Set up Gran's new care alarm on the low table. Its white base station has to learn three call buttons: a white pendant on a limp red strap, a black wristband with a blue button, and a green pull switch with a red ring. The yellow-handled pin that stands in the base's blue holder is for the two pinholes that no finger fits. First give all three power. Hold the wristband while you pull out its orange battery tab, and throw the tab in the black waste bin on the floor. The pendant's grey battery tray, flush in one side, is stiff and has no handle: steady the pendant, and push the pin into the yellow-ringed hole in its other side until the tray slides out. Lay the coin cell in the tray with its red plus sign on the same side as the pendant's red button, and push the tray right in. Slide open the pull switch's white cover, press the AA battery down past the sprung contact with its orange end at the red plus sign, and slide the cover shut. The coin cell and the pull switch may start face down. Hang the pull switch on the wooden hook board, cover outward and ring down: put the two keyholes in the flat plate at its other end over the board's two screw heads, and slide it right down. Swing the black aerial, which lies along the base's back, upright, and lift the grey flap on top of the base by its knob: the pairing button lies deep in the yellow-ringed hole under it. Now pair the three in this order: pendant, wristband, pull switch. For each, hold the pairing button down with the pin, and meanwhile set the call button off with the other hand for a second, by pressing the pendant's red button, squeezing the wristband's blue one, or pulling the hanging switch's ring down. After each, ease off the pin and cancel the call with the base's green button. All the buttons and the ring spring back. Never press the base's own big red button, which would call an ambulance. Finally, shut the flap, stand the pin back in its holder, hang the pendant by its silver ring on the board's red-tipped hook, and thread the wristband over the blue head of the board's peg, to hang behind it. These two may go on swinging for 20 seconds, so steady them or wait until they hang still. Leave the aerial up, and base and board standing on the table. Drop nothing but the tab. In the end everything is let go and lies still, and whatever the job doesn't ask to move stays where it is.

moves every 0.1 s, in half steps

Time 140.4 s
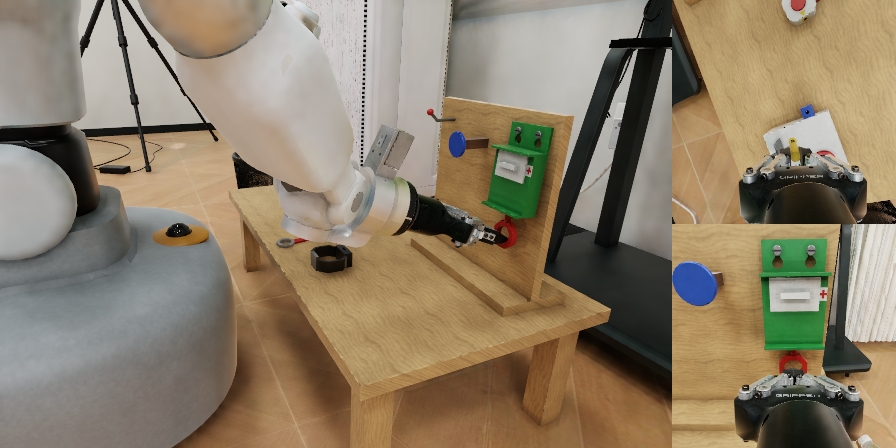C521 R559562392587537532535500406000e476476301 L498563511526596506404526493013e408440529

R437488481499498498500e467500461 L493474496
R420490478500496500500 L491464496
R426494501487478507500 L477456508
R444492523476464511500 L463452518
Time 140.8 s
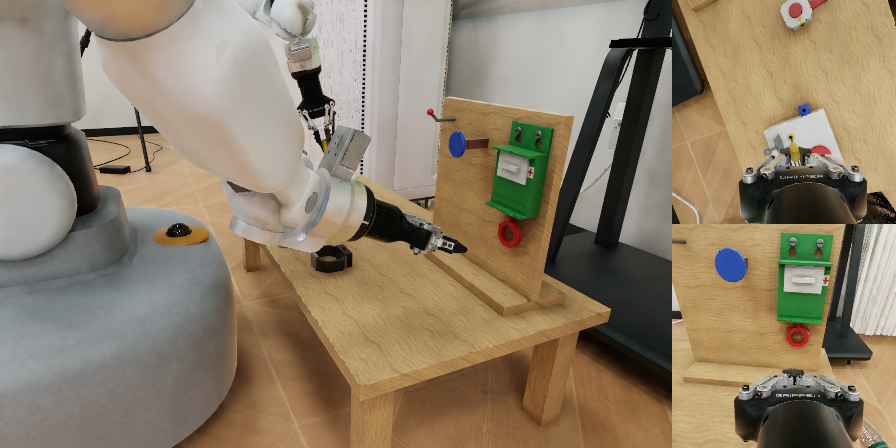C521 R544564389582544538545494411000e470473294 L495556512526596506404526493013e403437531

R466480534470456510500 L440476547
R469480539468452511500 L425498568
R473476540468452511500 L410514582
R473476540468452511500 L413512579e397518525
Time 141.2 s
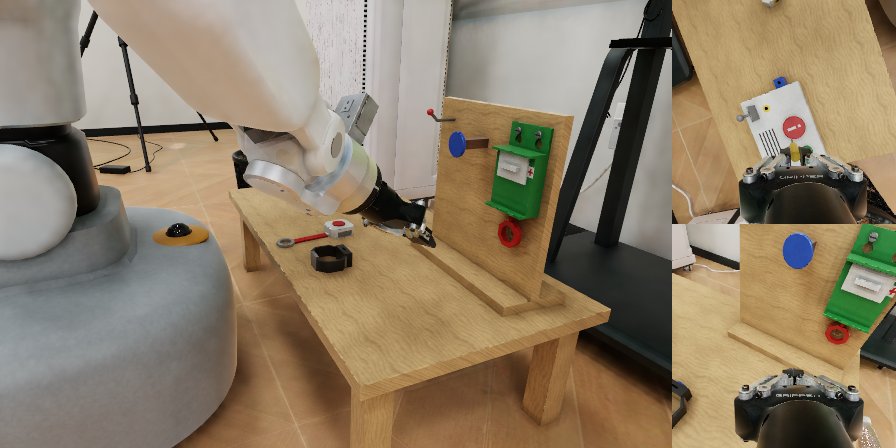C521 R534565395559564549574481435000e468464290 L480555526526596507404526493013e388436536

R476476542468452511500e504480499 L446524554e436524515
R478478541468452511500e515488510 L476538527
R478476543470452510500 L496534507
R481476546468452511500 L500520506
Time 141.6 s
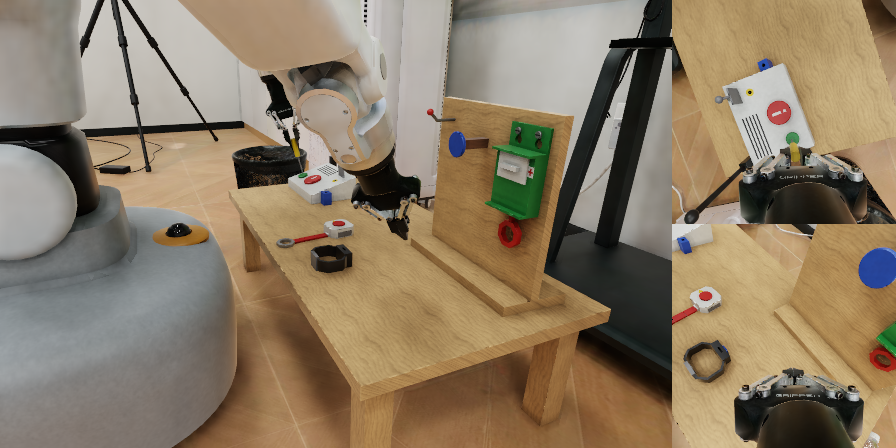C521 R525565400533582546593479471000e472461293 L475560531526596506404526493013e381440538

R481480544468452511500 L502514501
R483482546467452509500 L500512500
R482484540465452509500 L500508500
R478484543466450511500 L500506500
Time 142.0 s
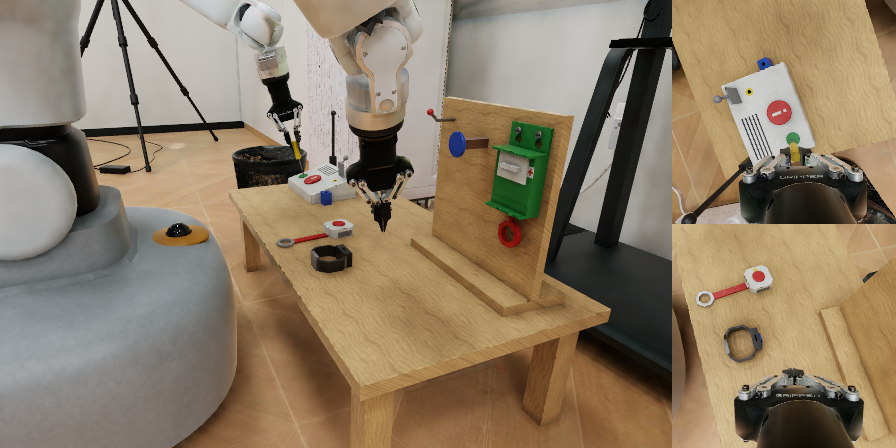C521 R517564407508595531599488511000e484455308 L476562532526596506404526493013e382440538

R480486542468448511500e569436620 L500504500
R480490542469448508500e560432633 L498504499
R478494541476440502514 L498506499
R471500545484434500508 L498506499
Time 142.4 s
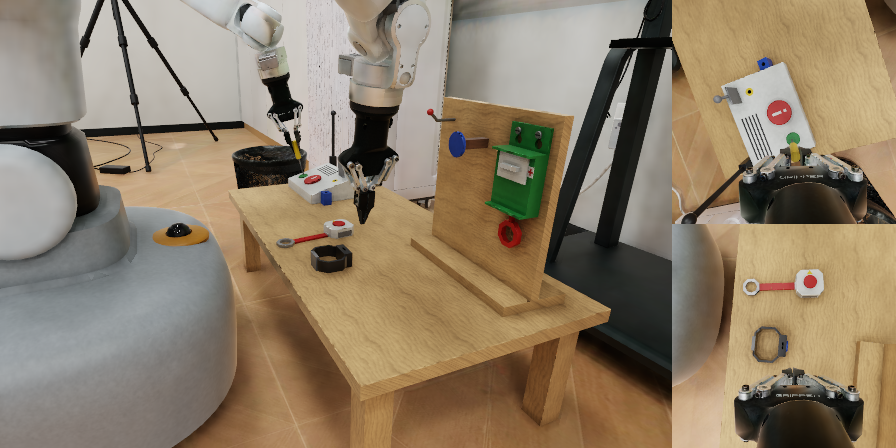C521 R510564414493599511586501550005e495446331 L476562532526596506404526493013e382440538

R461508548491428498513 L498504499
R454510554499422498506 L498504499
R450512553502420499514 L498506499
R452512552502420499510 L498504499
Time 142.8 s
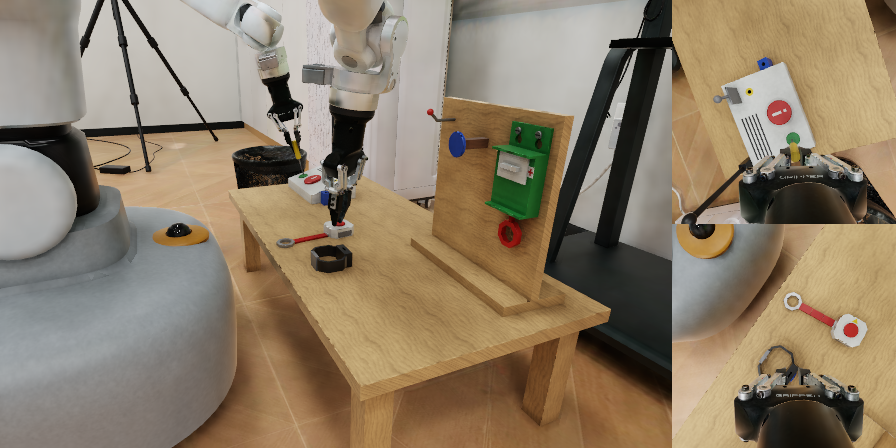C521 R500567423488599504547502588019e498444348 L476562532526596506404526493013e382440538

R450512553500420500515 L498504499
R448512553499420498511 L498506499
R446514554502420499515e498522569 L498506499
R446514554502420499510e496530563 L498504499
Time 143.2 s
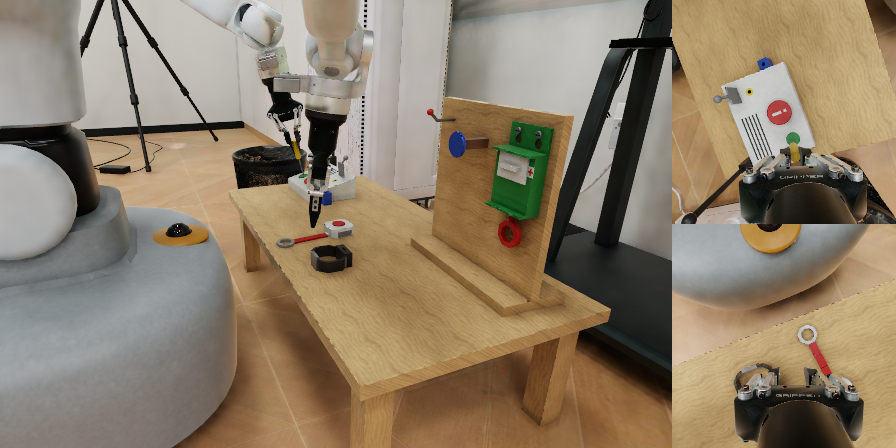C521 R490571432488599497490502600035e498445363 L476562532526596506404526493013e382440538

R445516556502422501515 L498504499
R441514559502420501511 L498504499
R467506538502454499507 L498504499
R490498517500488500500e498516507 L498506499
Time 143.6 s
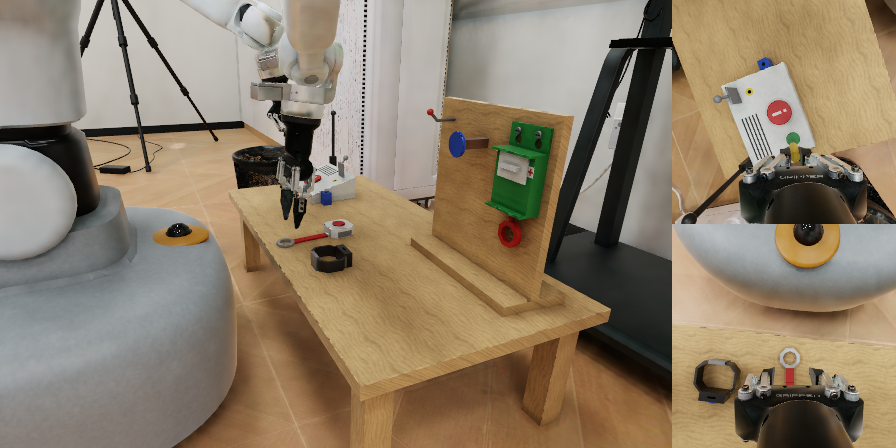C521 R481574440489599492451501587048e496449374 L476562532526596506404526493013e382440538

R505494505e502514491 L498506499
R504494509 L498504499
R504494507 L498504499
R506494507 L499504498
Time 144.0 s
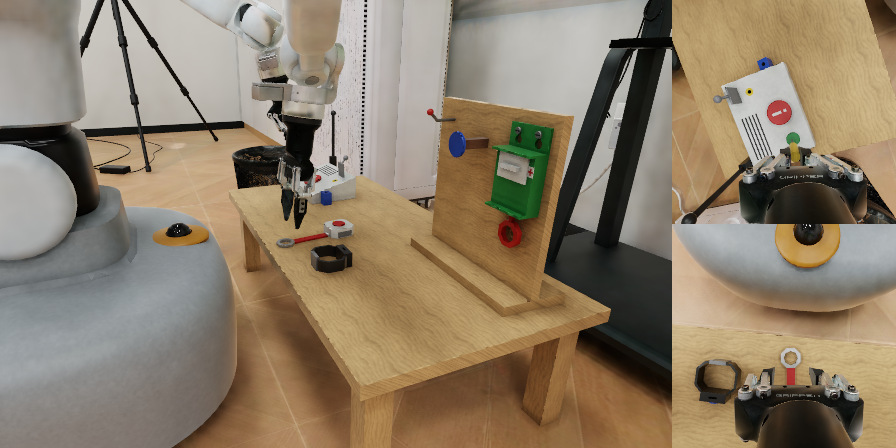C521 R481574440489599492452501588048e496451373 L476562532526596506404526493013e382440538

R503494505 L498504499
R503496505 L498506499
R503498503 L498506499
L498504499
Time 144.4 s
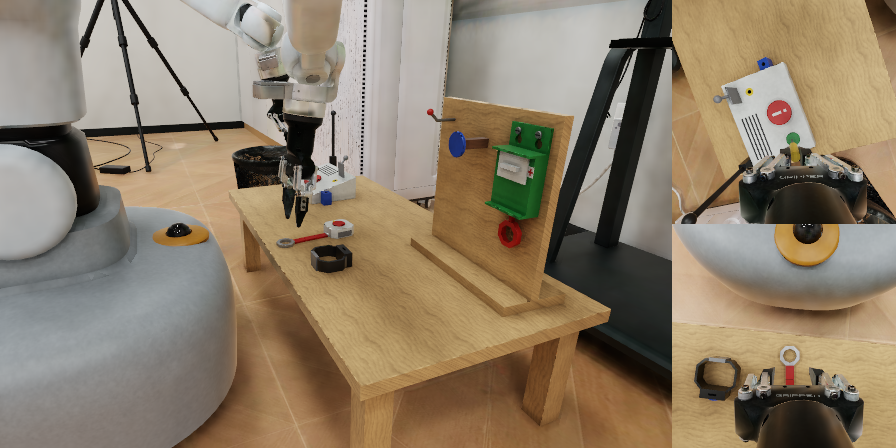C521 R482574441489599493452501587048e496451373 L476562532526596506404526493013e382440538

L498504499
L498504499
L498504499
R485524490 L495494497
R472550479 L493484498
R470550479 L494466487
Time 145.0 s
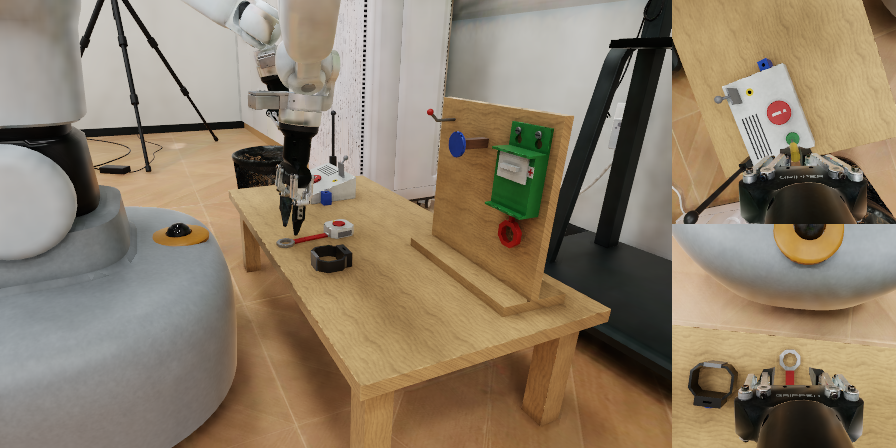C521 R480579439490599493451501587048e496454373 L475560531525596506404526493013e382439537

R482534486e500546484 L496452478499500502490
R495518497500500500493e501542481 L522464451494502508490
R494516500501500502493 L548482429493500512490
R496510501501500502475 L561494420494502516490
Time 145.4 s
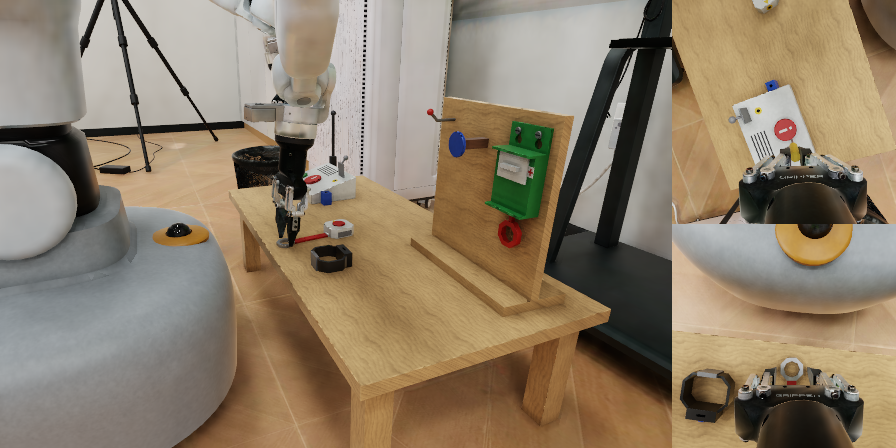C521 R478583438490599493451501587040e496460371 L480554520519598503402519492013e390437535

R500504500500500500479 L558500421493500519490e600516471
R498502501500500500485e501518487 L559500424492500517490e595522467
R498500501500500500490e500522485 L560500422491498515490
R494502500501502502490 L553506434493500514490
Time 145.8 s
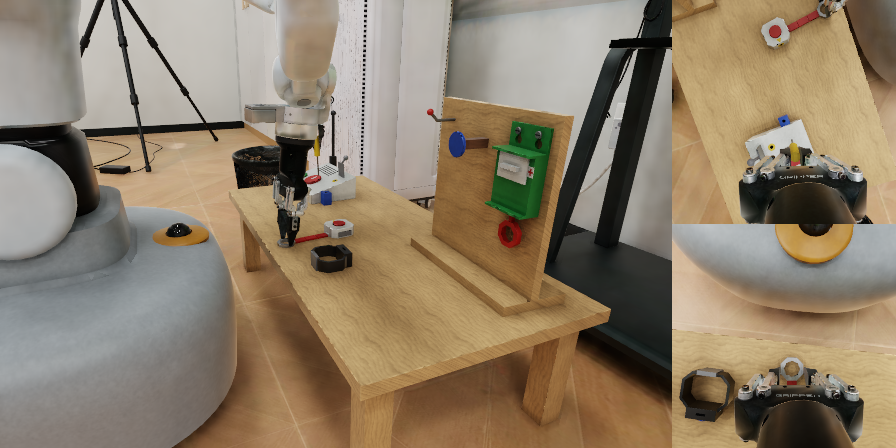C521 R479583438490599493451501587032e496462370 L490554506508600498401507491013e408439529

R496502499501500502490 L545512445495500512490
L522530473498498507490
L506540492
Re499516488 L497530503
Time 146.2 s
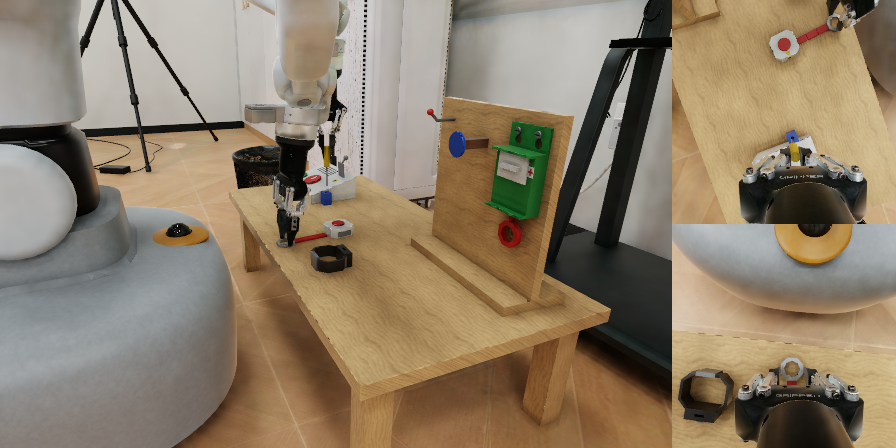C521 R478583438490599493451501587032e496462370 L496559499503600495400502491013e418443524

Re499516490 L496512501e499514502
Le497510503
hold
hold
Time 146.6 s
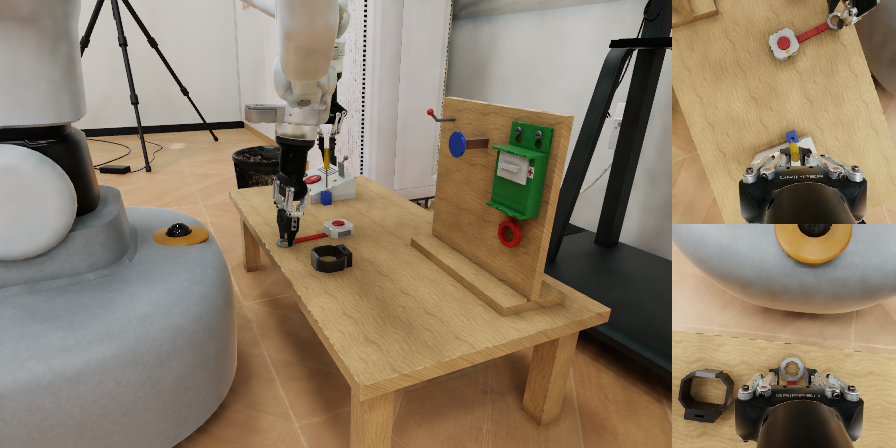C521 R478583438490599493451501587032e496464369 L496560499503600495400502491013e418445524

hold
hold
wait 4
R499476519499520504490 L500502500
R498450540496540509490 L500504500
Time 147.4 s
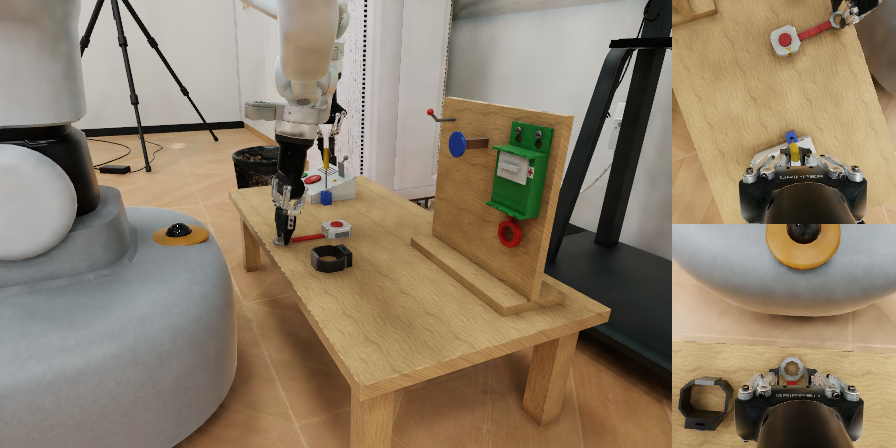C521 R477581439485599492459501591032e496465368 L495560499502600495400502491013e418445524

R517440557500554515490 L499506498
R531444562504560515490e500512484 L499506498
R543454553505566517490e502522468 L502506499
R538458550508570521490 L502504499
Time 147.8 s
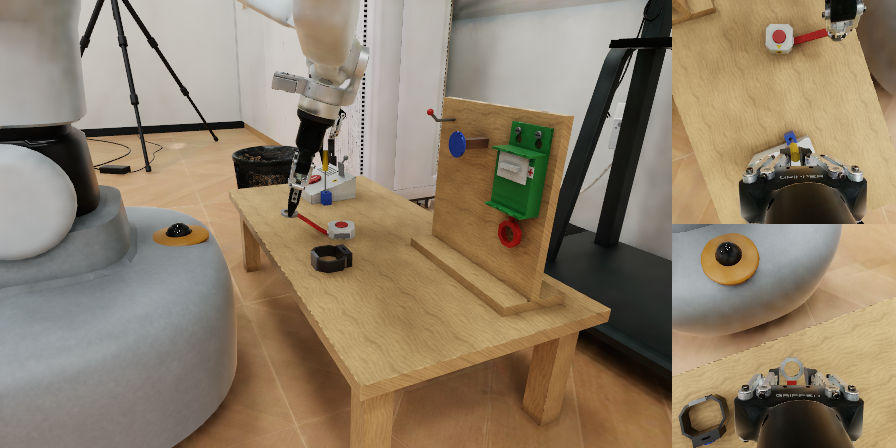C521 R479572448473596501495498600032e496466367 L495561499502600495400502491013e418445524

R542458549508570521490 L502506499
R541456551508570523490 L502506499
R541456551508570523490 L502506499
R539458547508568521490 L502506499
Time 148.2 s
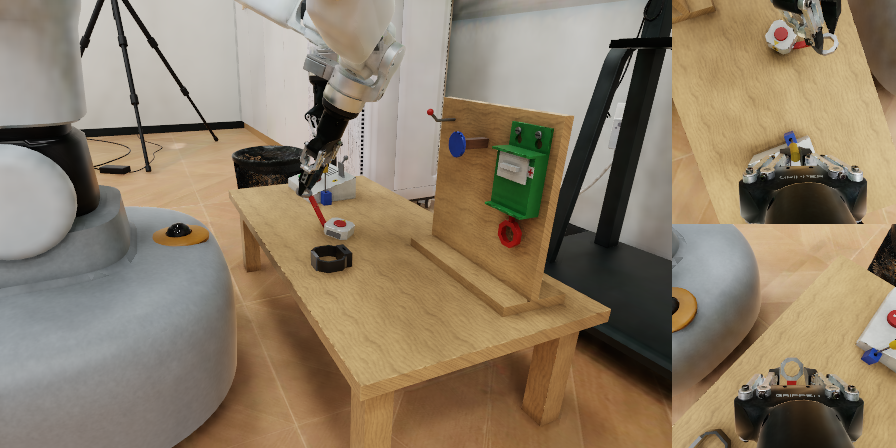C521 R485564458463590522545497589032e496470359 L495562499502600495400502491013e418446524

R539460537511566518490 L502506499
R534460528515564517490 L502508499
R530462513518560514490e481544406 L502508499
R526462504521558509490e471550398 L500508500
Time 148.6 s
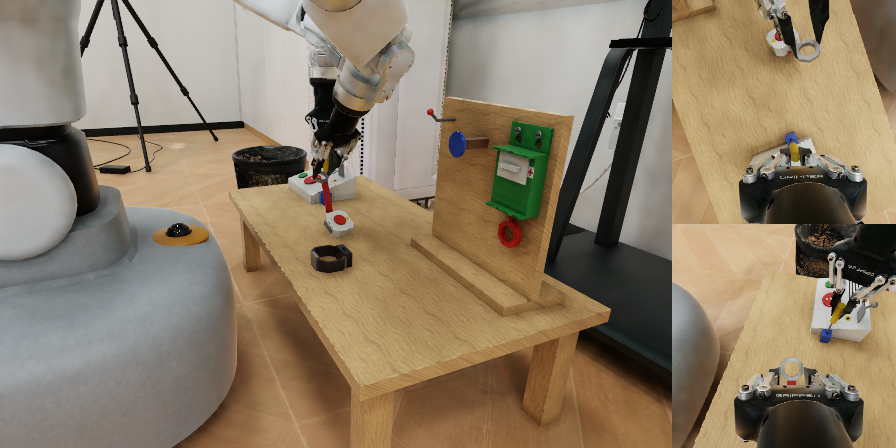C521 R494557463472582549584497554032e493477343 L495563499502600495400502491013e418446524

R520462499525558508490 L500506500
R517462493527556507490
R518464491527554507490
R518464491524556506490
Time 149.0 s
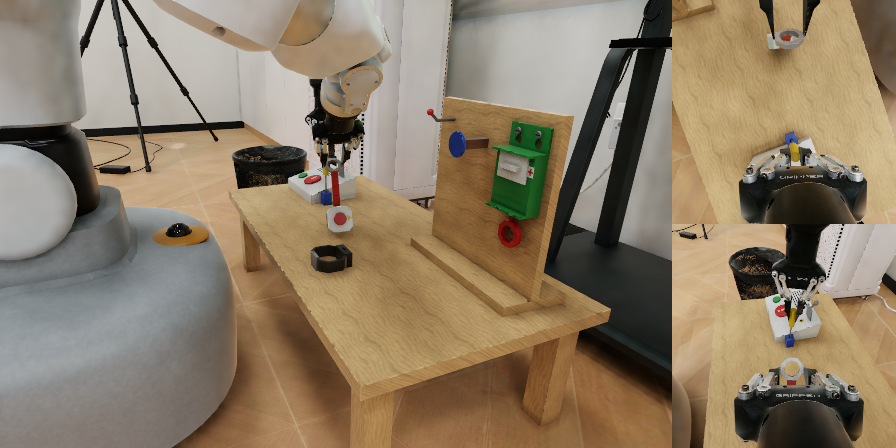C521 R499551462495570571599495513032e484487324 L495564499502600495400502491013e418447524

R518464491524556506490
R514462492524554506490e453534446
R519462478523554502490e456522450
R522456467524552496490
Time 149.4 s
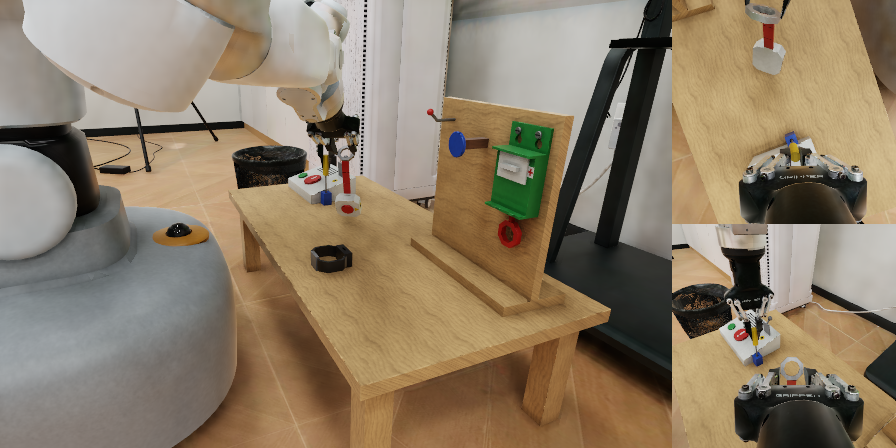C521 R504546460521559578597497476032e475494314 L495564499502600495400502491013e418447524

R522452449522550490490
R522448436519548487490
R523444430519548487490
R525444429519548485490
